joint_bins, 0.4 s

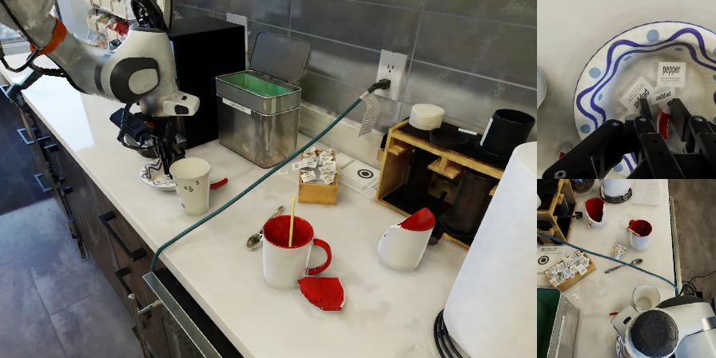R joints 21 18 -2 -120 -1 140 17, 554 192 30, 0 0 -100, -3 100 0, 27. Camera 246 -576 533, 53 64 -55, 78 -63 1

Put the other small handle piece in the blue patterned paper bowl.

128 128 128 128 128 128 128 77
